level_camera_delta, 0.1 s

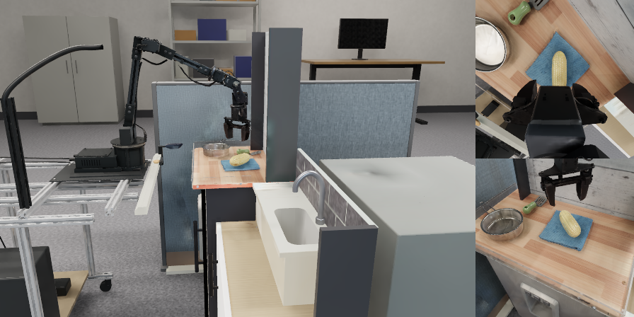R -2 271 1144, 3 100 3, 78 0 -62, 56. Camera 369, 0 29 96, 100 0 0

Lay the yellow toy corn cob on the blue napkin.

done
